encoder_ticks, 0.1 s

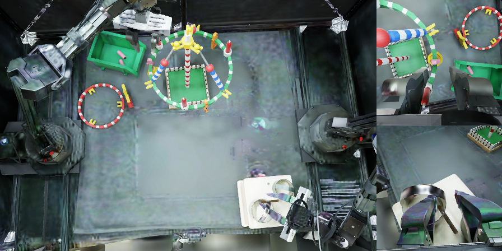R joints 73 5 36 119 -81 -51, -209 -219 155, 43 75 -50, 89 -45 9, 25. L joints 40 23 -35 -10 111 -44, 238 125 252, -24 4 -97, 18 98 0, 32. Camera -165 19 1052, 21 -1 -98, -4 -100 0
2875,2108,2457,3400,1128,1463,25,2497,2310,1646,1931,3315,1551,32

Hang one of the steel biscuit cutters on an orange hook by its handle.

2875,2105,2460,3398,1131,1461,0,2497,2310,1646,1931,3315,1551,34
